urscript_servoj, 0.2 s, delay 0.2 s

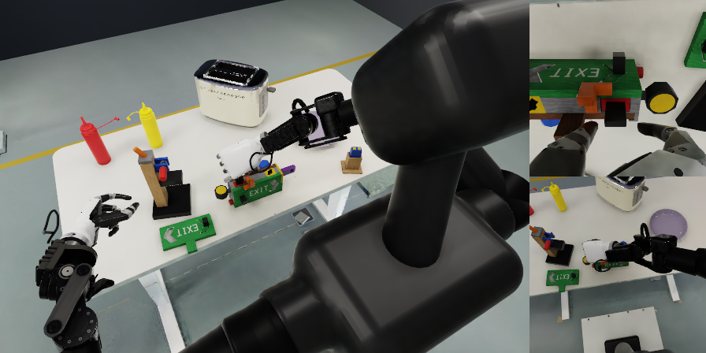R joints 103 -5 -29 67 -110 -12 13, 465 52 113, 28 -1 -96, 5 100 1, 38, tips -21 113 186, -21 171 203, -34 117 152, -55 123 145, -76 129 139. L joints 0 52 -95 -92 40 -24 24, 438 328 205, 27 -95 -15, 93 30 -23, 28, tips 21 131 171, 22 195 183, 30 145 130, 52 150 125, 74 154 119. Camera -105 274 811, 58 -31 -75, -47 -88 0
servoj([1.8048, -0.0897, -0.5066, 1.1630, -1.9203, -0.2163, 0.2290]) # right
rq_move(153) # right
set_thumb([-0.021, 0.113, 0.186]) # right
set_index([-0.021, 0.171, 0.203]) # right
set_middle([-0.034, 0.117, 0.152]) # right
set_ring([-0.055, 0.123, 0.145]) # right
set_little([-0.076, 0.129, 0.139]) # right
servoj([-0.0056, 0.9076, -1.6603, -1.6103, 0.6906, -0.4234, 0.4191]) # left
rq_move(181) # left
set_thumb([0.021, 0.131, 0.171]) # left
set_index([0.022, 0.195, 0.183]) # left
set_middle([0.030, 0.145, 0.130]) # left
set_ring([0.052, 0.150, 0.125]) # left
set_little([0.074, 0.154, 0.119]) # left

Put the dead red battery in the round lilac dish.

servoj([1.7683, -0.0656, -0.5186, 1.1237, -1.9317, -0.2353, 0.2236]) # right
rq_move(136) # right
set_index([-0.021, 0.170, 0.203]) # right
rq_move(166) # left
set_thumb([0.021, 0.132, 0.171]) # left
